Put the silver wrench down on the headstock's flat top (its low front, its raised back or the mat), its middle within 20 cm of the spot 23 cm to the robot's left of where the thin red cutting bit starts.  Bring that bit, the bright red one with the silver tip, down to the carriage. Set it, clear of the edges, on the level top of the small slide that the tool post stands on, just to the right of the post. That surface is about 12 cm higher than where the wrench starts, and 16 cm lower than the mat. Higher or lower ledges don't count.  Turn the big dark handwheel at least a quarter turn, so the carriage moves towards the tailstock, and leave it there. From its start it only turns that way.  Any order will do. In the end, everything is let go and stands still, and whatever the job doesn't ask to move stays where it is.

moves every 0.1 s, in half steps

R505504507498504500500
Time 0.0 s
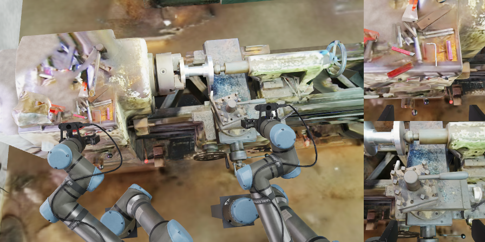C573 R579808348496587549600500509088 L397810330495589546600501508087

R521518521492512501500
R544540544482524502500
R574562563473536506500
R601584576467544508500
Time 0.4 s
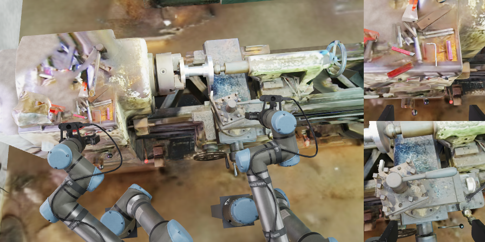C573 R588816356501592538600502493088 L397810330495589546600501508087

R629606574464552511500
R650622569464556515500
R665632551465558517500
R665632535467554520500
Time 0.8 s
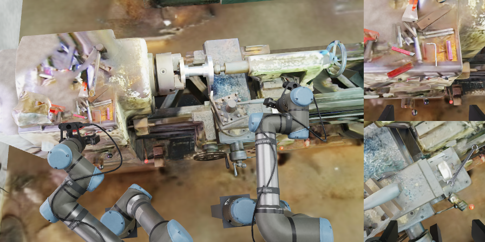C573 R615838367501599516591505459088 L397810330495589546600501508087

R649622515471546518500
R621600502480536515500
R579568497486524510500
R536530499495512503500
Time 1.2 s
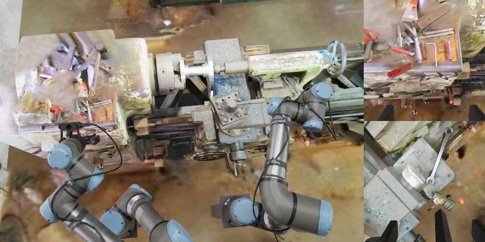C573 R635854368495600504580506440088 L397810330495589546600501508087

R510506501
hold
hold
hold
R510520514498504500500
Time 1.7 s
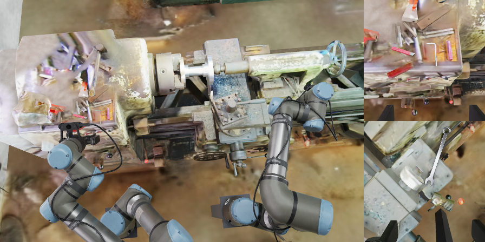C573 R636855368495600504579506439088 L397810330495589546600501508087

R536572547496514501500
R569648582492530503500
R594712596488540502500
R597744584486544502500
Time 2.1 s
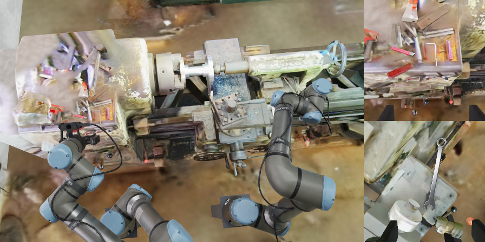C573 R648882381494600499566503425088 L397810330495589546600501508087

R587730558488538502500
R558666530492528503500
R527580510496512501500
R508522503
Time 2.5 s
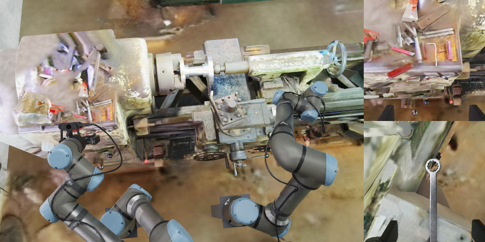C573 R657908387493600495554500416088 L397810330495589546600501508087

hold
hold
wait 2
R500512498500500500460
R503524496500500500460
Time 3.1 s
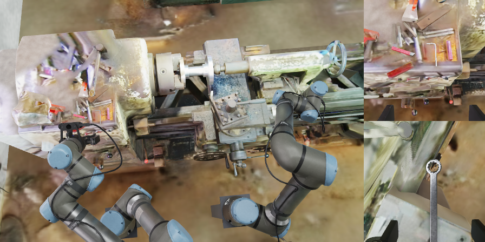C573 R657909387493600495555500416079 L397810330495589546600501508087

R501534496500500500460
R503536496500498500460
R501534496500498500470
R501534496500498500478
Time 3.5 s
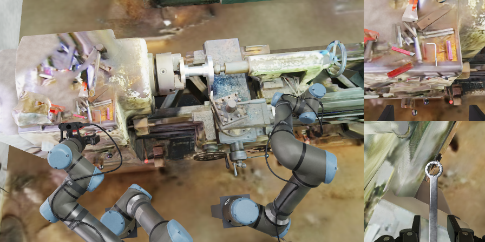C573 R658915387493600496555500417030 L397810330495589546600501508087

R499532496498500500488
R498530498
R498528498
R496524499
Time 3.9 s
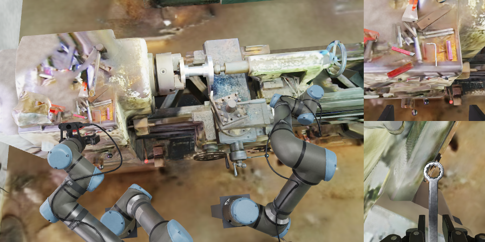C573 R658920386493600495555500417024 L397810330495589546600501508087

R496520497
R498510498
R498506498
hold
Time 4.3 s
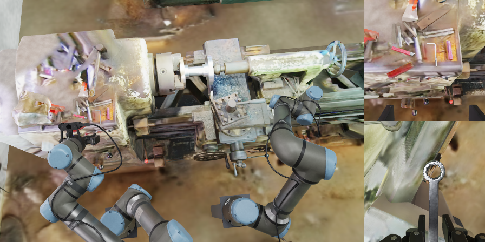C573 R658922386493600495555500417024 L397810330495589546600501508087

hold
R498500500500500500476
R498500500500500500476
R498500500500500500478
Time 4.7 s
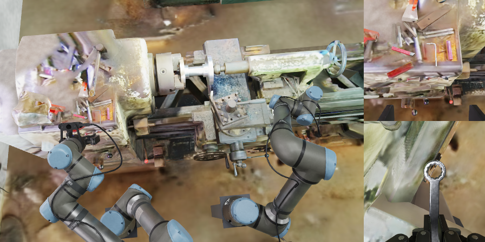C573 R657922386493600495555500417012 L397810330495589546600501508087

R500500500500500500488
R500500500500500500488
R500500500500500500488
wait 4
R502488498500494500490
R505478495500490500490
R505466493500486500490
